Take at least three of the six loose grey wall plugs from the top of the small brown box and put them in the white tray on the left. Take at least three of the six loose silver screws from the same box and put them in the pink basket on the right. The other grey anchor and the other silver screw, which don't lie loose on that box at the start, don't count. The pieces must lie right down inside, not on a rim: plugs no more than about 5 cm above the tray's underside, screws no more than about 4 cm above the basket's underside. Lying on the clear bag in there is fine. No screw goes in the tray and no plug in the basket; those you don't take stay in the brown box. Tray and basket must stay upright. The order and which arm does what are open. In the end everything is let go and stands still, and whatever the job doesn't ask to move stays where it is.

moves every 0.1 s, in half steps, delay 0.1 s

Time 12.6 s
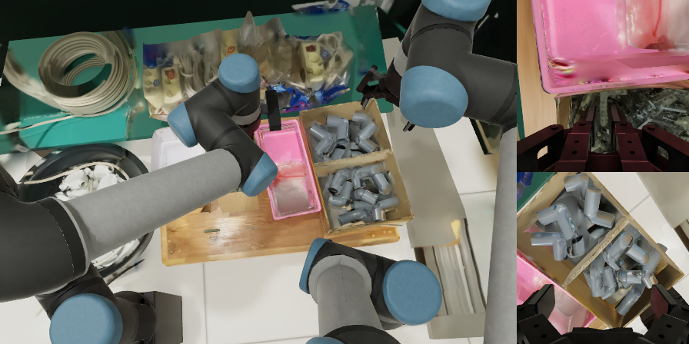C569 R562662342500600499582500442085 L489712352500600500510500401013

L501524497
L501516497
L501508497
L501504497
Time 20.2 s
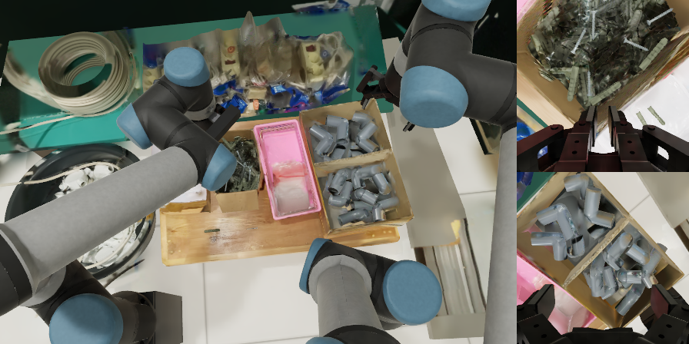C569 R562662342500600499582500442085 L469707353500600500435500424013

L546502506500522500500
L513502501
hold
hold
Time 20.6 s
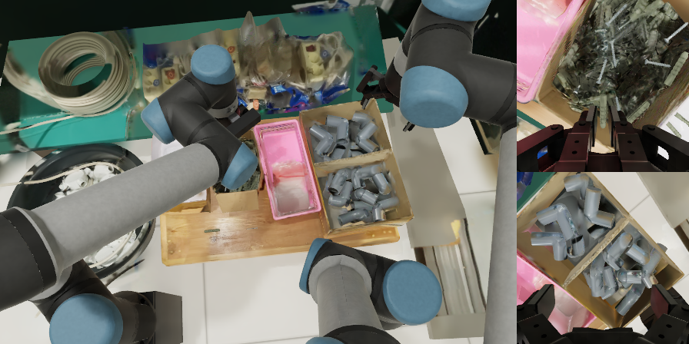C569 R562662342500600499582500442085 L477707354500600500424500435013

hold
L503514501
L503524501
L502534499
L501532497
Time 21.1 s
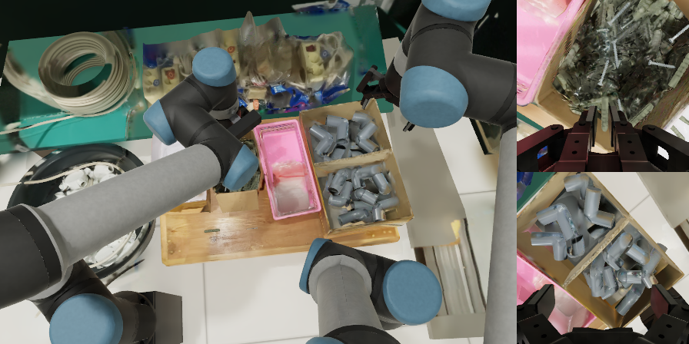C569 R562662342500600499582500442085 L478709354501600500424501435013

L500532496
L500528496
L500526496
L501516497
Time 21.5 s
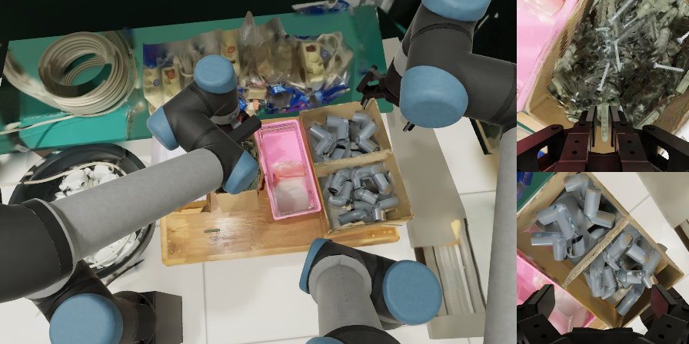C569 R562662342500600499582500442085 L478714354501600500424501435013

L499508498
L499504498
hold
hold
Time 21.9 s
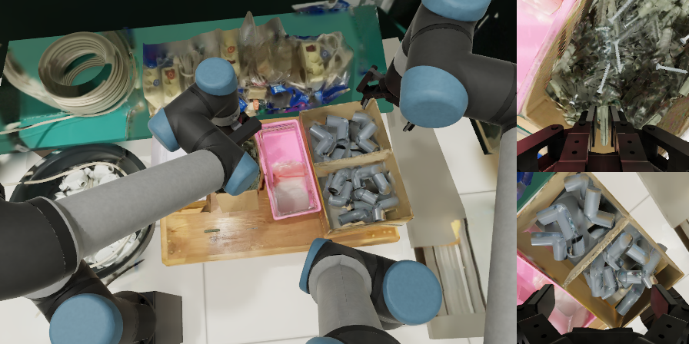C569 R562662342500600499582500442085 L478715354501600500424501435013

hold
hold
hold
L499500498498500501487
L499500498498500501487
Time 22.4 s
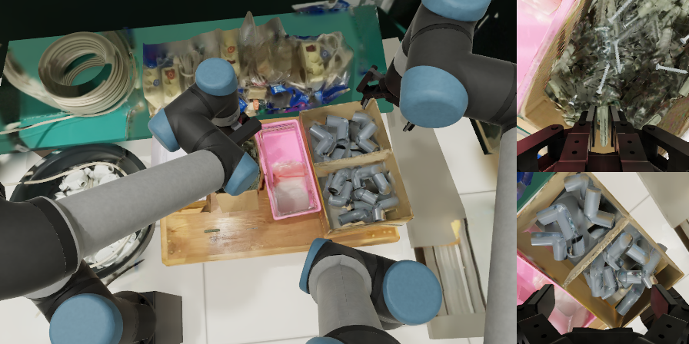C569 R562662342500600499582500442085 L478716353500600500424500435012

L500500500500500500489
L501500502500500500494
L500500500500500500494
L499500498500500500494
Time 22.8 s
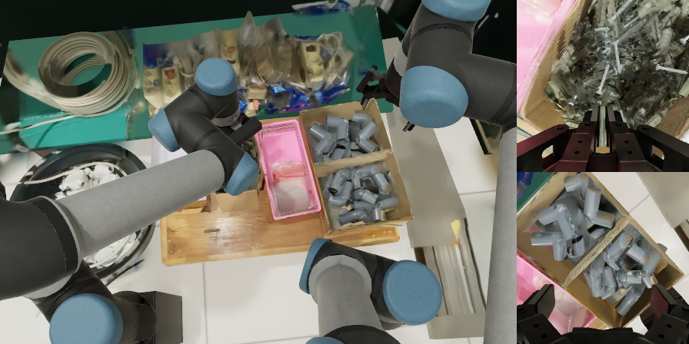C569 R562662342500600499582500442085 L478716353500600500424500435006

L500488500
L500476500
L500466500
L500464500
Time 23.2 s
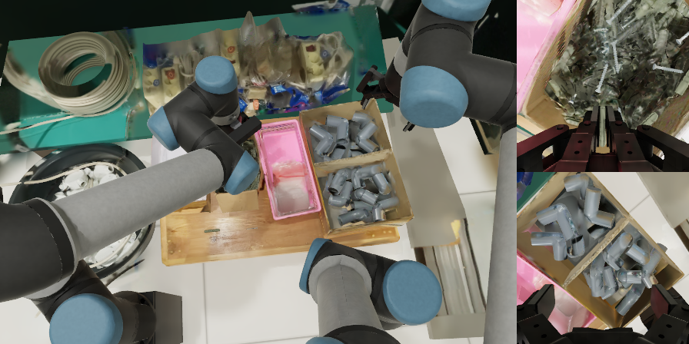C569 R562662342500600499582500442085 L478714353500600500424500435006

L501462502
L502462503
L502474503
L502486503
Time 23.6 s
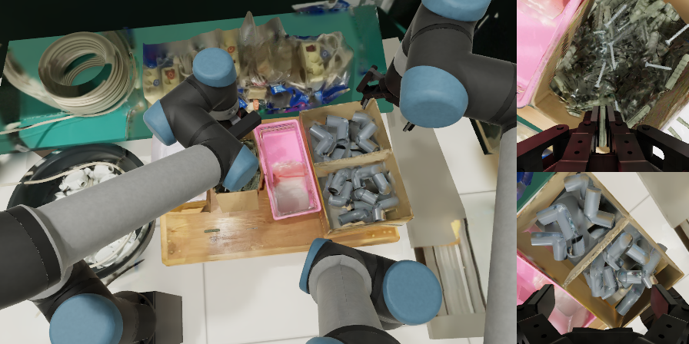C569 R562662342500600499582500442085 L478708353500600499424500435006

L501494502
L501494502
L501494502
L501496502
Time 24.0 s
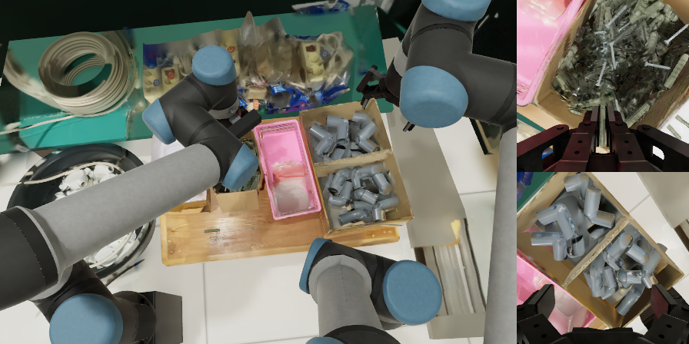C569 R562662342500600499582500442085 L478707353500600500424500435006

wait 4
L465496486
L390494449500496500494
L327498411
L340504412500494500494
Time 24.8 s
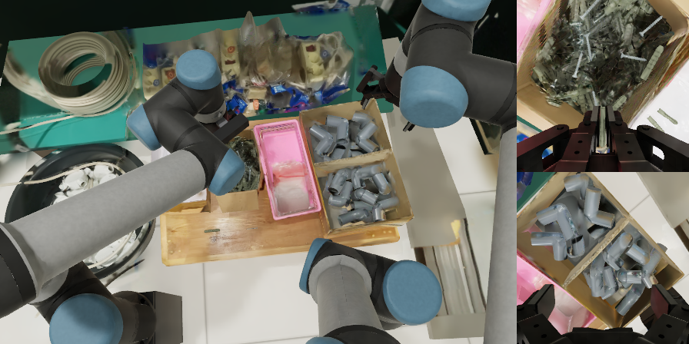C569 R562662342500600499582500442085 L466706348500600500425500434006

L417506451
L477504486
L498504497
L498504497
